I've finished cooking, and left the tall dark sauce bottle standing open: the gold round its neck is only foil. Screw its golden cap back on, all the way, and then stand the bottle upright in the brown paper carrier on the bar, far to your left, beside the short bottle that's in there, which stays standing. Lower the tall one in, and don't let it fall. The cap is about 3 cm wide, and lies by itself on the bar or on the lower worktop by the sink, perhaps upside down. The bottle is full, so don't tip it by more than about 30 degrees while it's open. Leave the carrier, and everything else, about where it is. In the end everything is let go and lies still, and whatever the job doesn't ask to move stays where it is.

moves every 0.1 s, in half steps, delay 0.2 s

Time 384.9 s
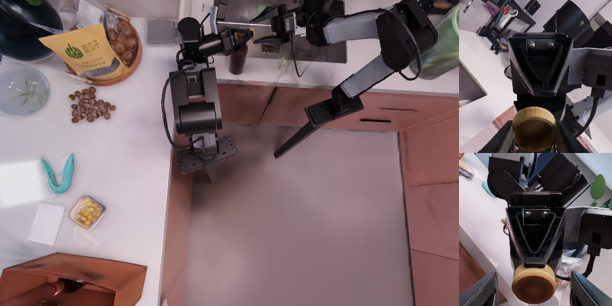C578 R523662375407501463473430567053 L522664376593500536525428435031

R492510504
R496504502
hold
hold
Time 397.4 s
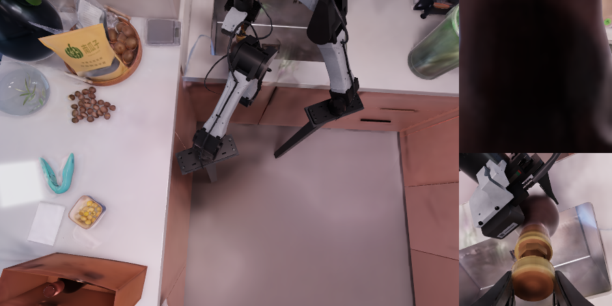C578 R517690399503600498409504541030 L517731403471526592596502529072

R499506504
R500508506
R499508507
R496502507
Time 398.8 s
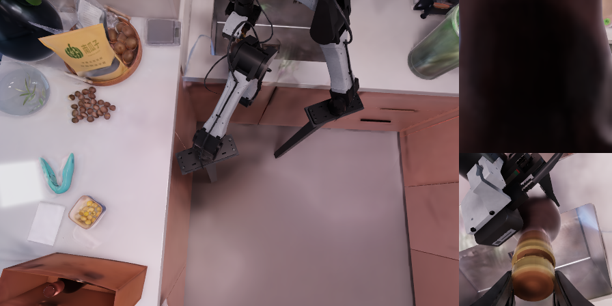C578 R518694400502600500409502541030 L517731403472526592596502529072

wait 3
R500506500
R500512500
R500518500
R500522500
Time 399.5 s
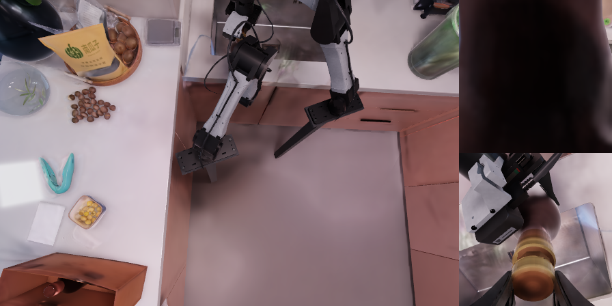C578 R518694400502600500409502541030 L517731403472526592596502529072

R500522500
R500520500
R500522500
R500522500
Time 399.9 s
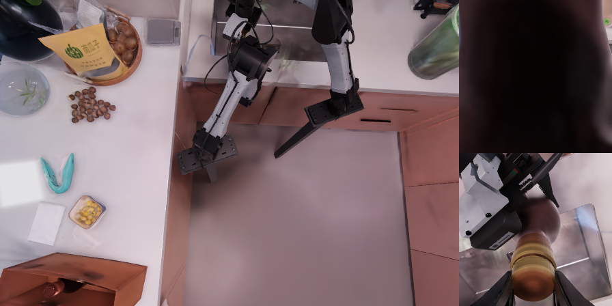C578 R518696400501600500409500541030 L517731403472526592596502529072

R502524501498540496490
R502524501498580496490
R502524501497614497490
R500524500497632497490
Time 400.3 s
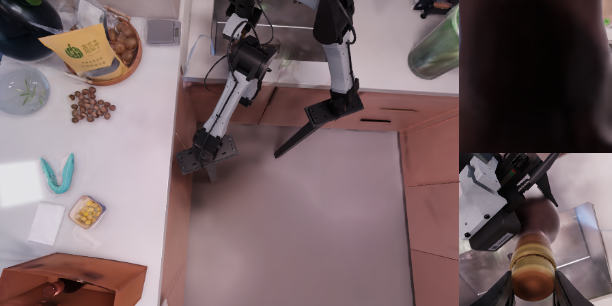C578 R518696400500600501412500547030 L517731403472526592596502529072

R502520501497640497490
R500522500495644496490
R500522500495646496490
R500522500495648496490
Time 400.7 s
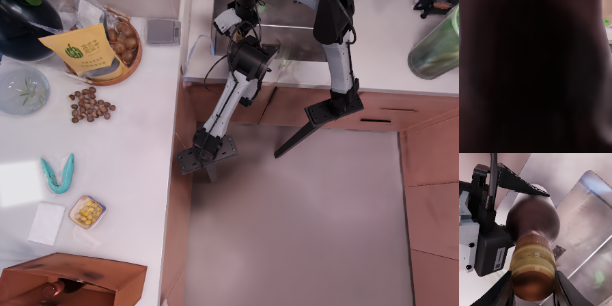C578 R518696400500600501452499588031 L517731403472526592596502529072

R500524500495648496490
R500528500495650496490
R500528500497652495490
R500530500495656496490
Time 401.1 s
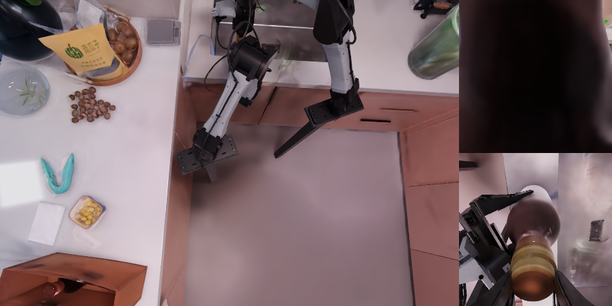C578 R518696400499600500516500599031 L517731403472526592596502528072

R497530500495658496490
R500500500500500500490 L493500499
R500500500500500500490 L481500497499488504490
R494500500 L477500496500484506490
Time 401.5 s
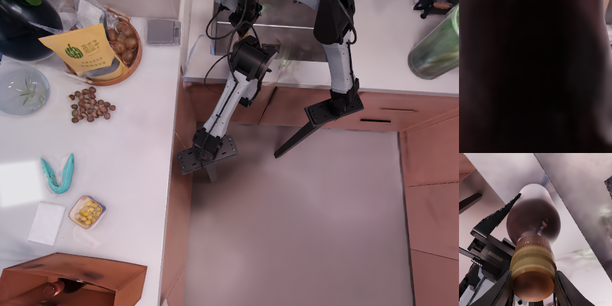C578 R520696400502600501560498580031 L520731404478527594597500523072

R497502503 L484500497499490504490
L486500498500492503490
L488500498500494503490
L488500498500494503490
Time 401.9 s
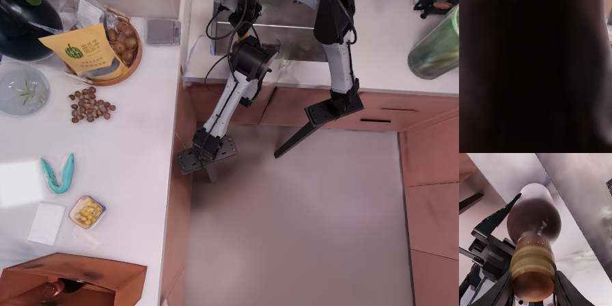C578 R519696400501600500558499581031 L519731403475526593597501526072

R500502503501506498490 L490500499
R500502503501506498490 L491500498
R500500503501506498490 L493500499
R500500503501506498527 L493500499499496502522
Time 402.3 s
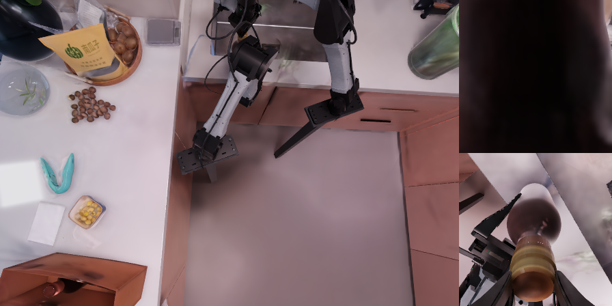C578 R519696400501600500558499582031 L518731403474526593596501527072

R500500503501506498527 L493500499499496502522
R500500503501506498524 L493500499499496502520
L512506502497508500500
R499500502501494498500 L517506504496512499500
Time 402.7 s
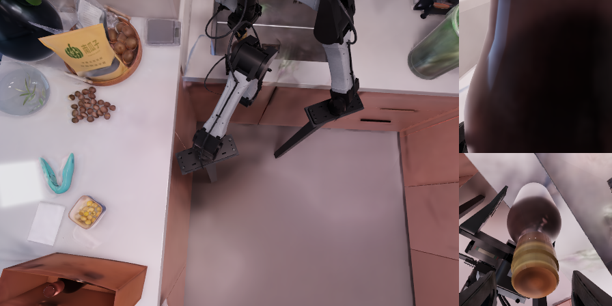C578 R519696400501600500561499579056 L515730403467525591594501533093

R497500503502492501500 L517506504496514499500
R497490503502492501500 L517506504496512499500
R497482503500494500500 L517506504497512500500
R522464508 L514500502497510500500
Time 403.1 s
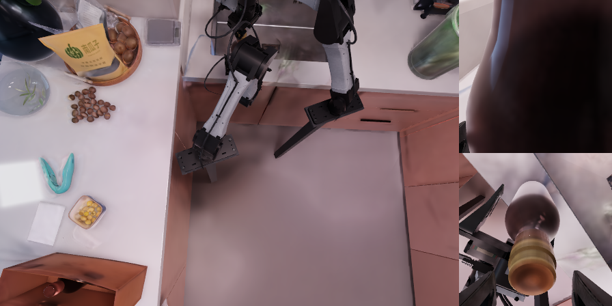C578 R519696400501600500562499578056 L515730403467525591594501533093

R546456513 L511496499496506502500
R550468509497496497500 L507494498
R566468512 L507472495497504500500
R576476509 L511448493497506500500
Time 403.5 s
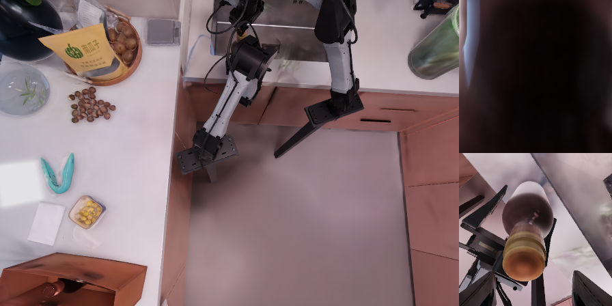C578 R521692402501600501562499579056 L517731403471526592595501530093

R586484510497494497500 L514430493497506497500
R588486517 L515426495493506496488
R585486520500494503500 L512436492486506498488
R582488517500492503500 L508448488479506497492
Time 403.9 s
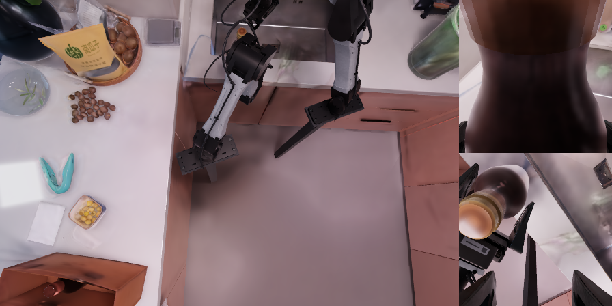C578 R534688404502600499562499578056 L518723403473527592596501528091

R580486521502492504500 L503460487469504497488
R573486520502492504500 L502472486461504496489
R551492512502490504500 L498492487467502498494
R543496508500490503500 L495496490469500497489
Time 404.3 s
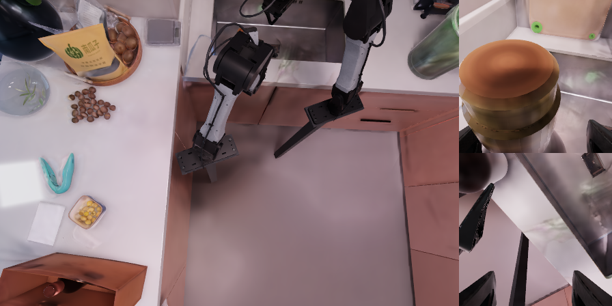C578 R548686408502600499563500577056 L520711404477533591597499525074

R539496507500490503500 L493502489469498497489
R539498507500492503500 L495494493471498497493
R539496507500494503500 L497480497478498495500
R531496503500494503500 L498482496481498494500
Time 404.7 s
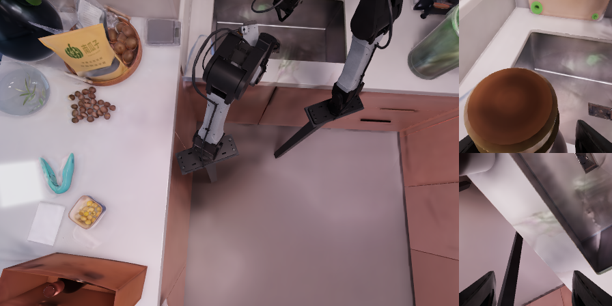C578 R556685411502600499562500578056 L519709403478546586597502524061

R524496502500494503500 L496488492483500496500
R520498498500494503500 L497488495487498497500
R514500496 L498486496491498498500
R514500496 L500482500494498498500
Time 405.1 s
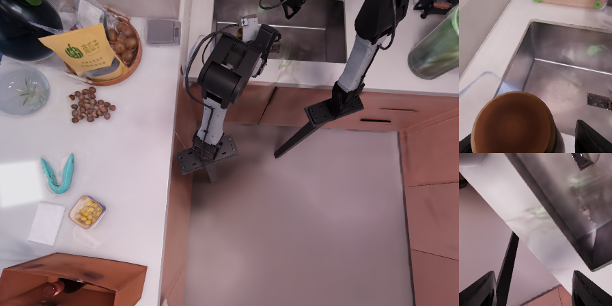C578 R561684412502600499562500579056 L519707403478555581597502524060

R514500496 L499478502495498496500
R517500499 L499472504497498495500
R515500497 L499472504497498495500
R510500498 L500474503
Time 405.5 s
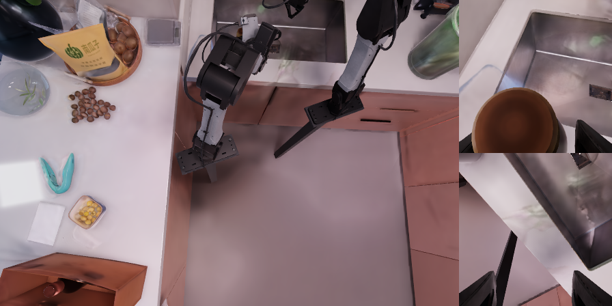C578 R563684413502600499561500579056 L519707402479559578597504524060

R504500495 L500478503
R502502494 L499482502
R502502494 L500480503505496497500
R502502494 L500478506505496497500
